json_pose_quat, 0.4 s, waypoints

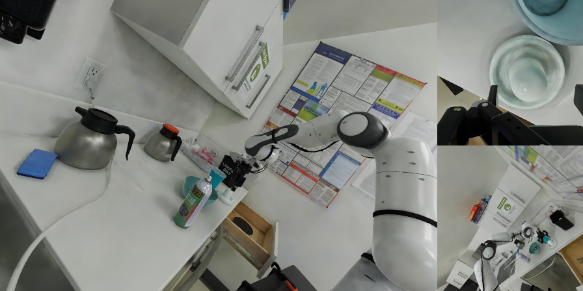R 612 -146 79, -1 0 -100, 84 -54 -1, 79. Camera 73 659 381, 70 -70 -15, -54 -65 53
{"arm": {"position": [0.612, -0.146, 0.079], "rotation": [0.004, -0.877, -0.480, 0.003], "gripper": 0.079}}

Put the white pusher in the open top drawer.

{"arm": {"position": [0.608, -0.146, 0.039], "rotation": [-0.001, -0.873, -0.487, 0.001], "gripper": 0.078}}
